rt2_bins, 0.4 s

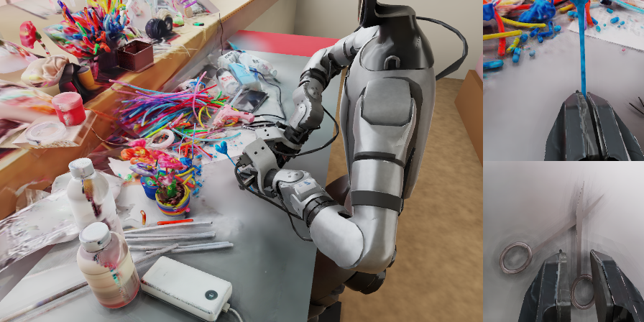R 195 -38 15, 42 25 -87, 52 -85 1, 14. L 241 52 65, 77 -49 -40, -50 -86 9, 2. Camera 74 593 557, 23 -74 -63, -95 -30 0

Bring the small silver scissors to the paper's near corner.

0 128 128 128 128 128 128 213 133 128 133 128 99 97 255
